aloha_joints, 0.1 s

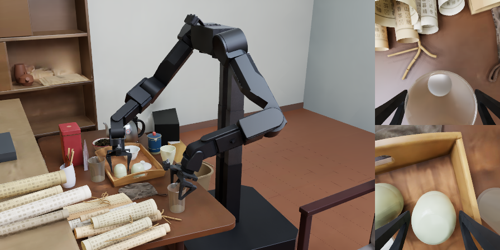R joints -43 -3 55 -33 -12 43 37, 579 50 36, 6 35 -94, 98 -17 0, 69. L joints -13 -41 -9 92 42 8 -46, 424 403 80, 44 0 -90, 0 -100 0, 91. Torso joints 60. Base. Camera 852 1664 838, -33 -88 -34, -94 35 0
[-0.230, -0.723, -0.159, 1.603, 0.727, 0.138, -0.807, 0.91, -0.745, -0.049, 0.962, -0.572, -0.213, 0.759, 0.648, 0.69, 0.060, 0.000, 0.000, 0.000]

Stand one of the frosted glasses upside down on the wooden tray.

[-0.229, -0.723, -0.159, 1.601, 0.727, 0.135, -0.803, 0.58, -0.747, -0.049, 0.963, -0.565, -0.213, 0.764, 0.642, 0.72, 0.060, 0.000, 0.000, 0.000]
